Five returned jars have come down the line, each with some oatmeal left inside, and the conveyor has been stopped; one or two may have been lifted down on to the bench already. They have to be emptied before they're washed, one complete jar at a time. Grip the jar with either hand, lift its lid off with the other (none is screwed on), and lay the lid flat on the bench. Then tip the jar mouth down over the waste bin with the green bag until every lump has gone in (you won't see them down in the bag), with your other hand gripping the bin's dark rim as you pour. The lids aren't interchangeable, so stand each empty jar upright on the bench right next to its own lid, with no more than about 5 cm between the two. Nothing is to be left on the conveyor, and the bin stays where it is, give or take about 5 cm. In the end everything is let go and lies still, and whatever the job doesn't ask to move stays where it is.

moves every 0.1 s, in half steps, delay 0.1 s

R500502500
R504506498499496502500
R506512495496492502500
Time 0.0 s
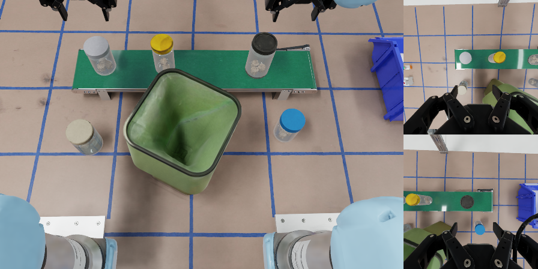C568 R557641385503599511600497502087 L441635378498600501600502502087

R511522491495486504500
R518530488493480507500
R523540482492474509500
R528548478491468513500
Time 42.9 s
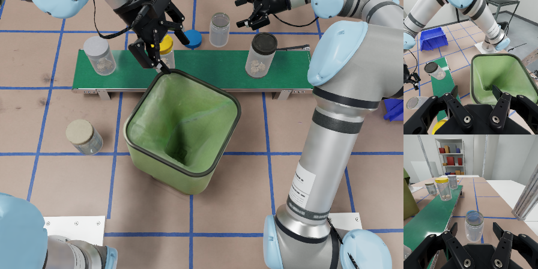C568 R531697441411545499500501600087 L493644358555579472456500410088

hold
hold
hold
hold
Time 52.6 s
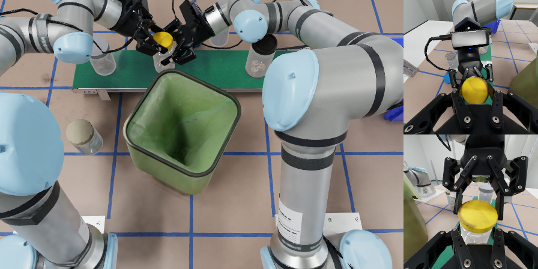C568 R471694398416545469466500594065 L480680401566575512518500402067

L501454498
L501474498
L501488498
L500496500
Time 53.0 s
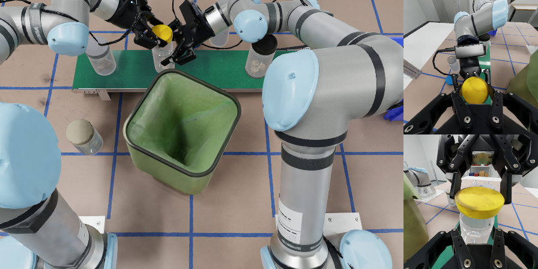C568 R471694397416545469466501594065 L480673400566575512518500402067

hold
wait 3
L480496540501492498490
L439486609502478494490
L417480644503472492490
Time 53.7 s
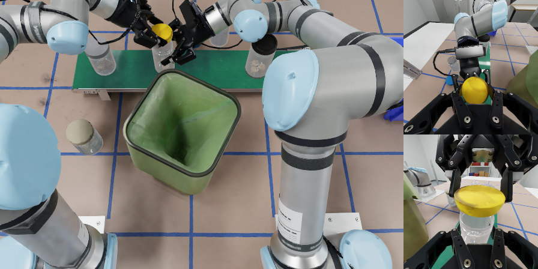C568 R471694398416545469466501594065 L480672402566574513519500402067

L423484629502474494490
L443488592501482496490
L465494554499490497490
L482498526
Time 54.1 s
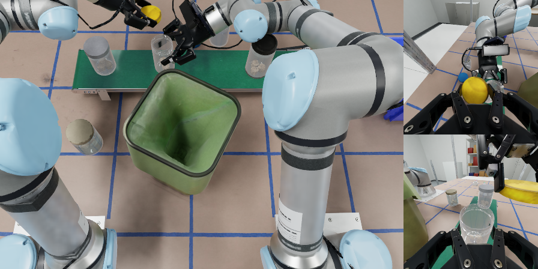C568 R471694398416545469466500594065 L471670416566573520529500404067

L491500513
L495502507
L498502503
hold
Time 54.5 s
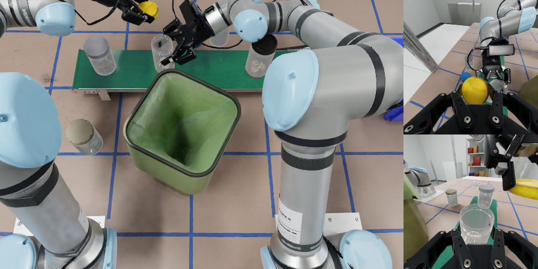C568 R471694398416545469466500594065 L470670419566572521530500405067

hold
L503502507
L504510529
L509522565502504501490
L516542603
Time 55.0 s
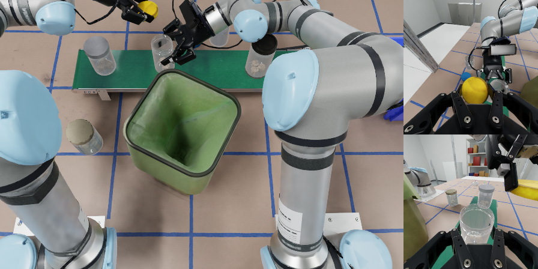C568 R471694398416545469466500594064 L469671420566572521530499405067

L523564642501508503490
L531592673501510503490
L539618690501510503490
L547646698499512504490
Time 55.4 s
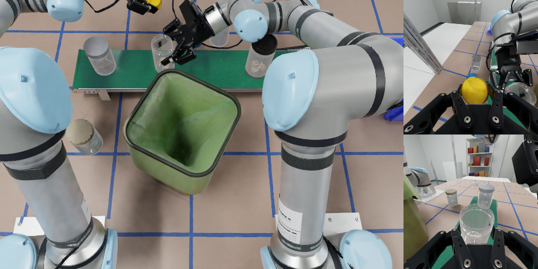C568 R471694398416545469466500594064 L471677436566573519528500404067

L555670694499512504490
L546638644499510502490
L548650631499510502490
L551656613499508502490
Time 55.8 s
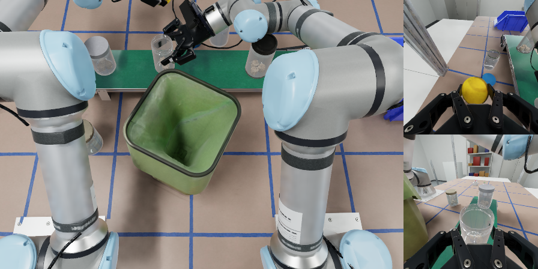C568 R471694398416545469466500594064 L477695458566573516524500403067

L554666605501508503490
L554666591501508503490
L547650572501508503490
L539616549501506503490
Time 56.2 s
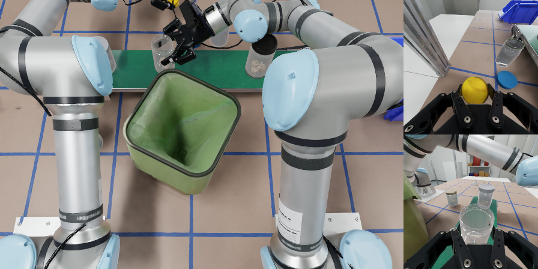C568 R471694398416545469466500594064 L482713472566574514521500402067

L526578530
L517546514
L510524507
L508512503
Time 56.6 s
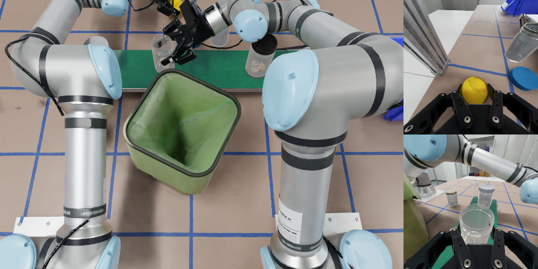C568 R471694398416545469466500594064 L486724476566574512519500402067

L504506501
L504502501
hold
hold
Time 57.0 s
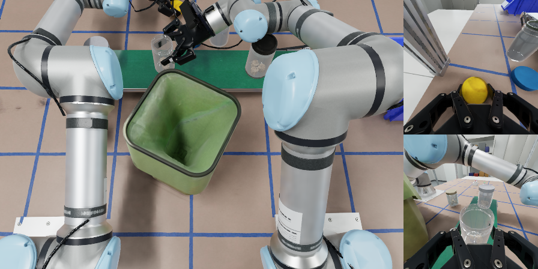C568 R471694398416545469466500594064 L486725477566574512519500402067

hold
L501500498500500500521
L498498499498500499521
L498498499498500499521
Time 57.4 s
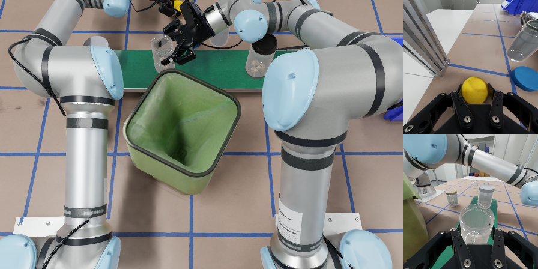C568 R471694398416545469466500594064 L487725477565575512518500402067

L498496499498500499521
L500484500500500500518
L499472502
L499460502
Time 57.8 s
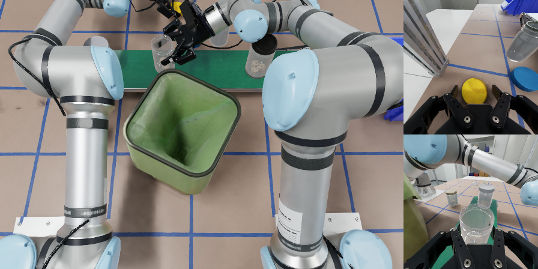C568 R471694398416545469466500594064 L487725476566575511518499402087

L498454503
L498460503
L499472502
L499480502
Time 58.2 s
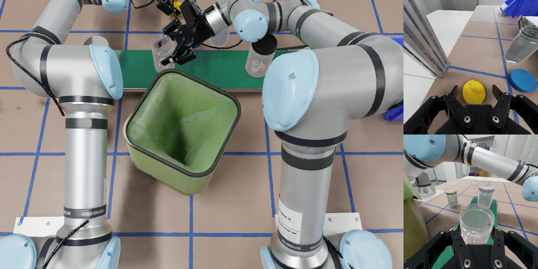C568 R471694398416545469466500594064 L487722476566575512518499402087

L499488502
L499490502
L499492502
L499494502
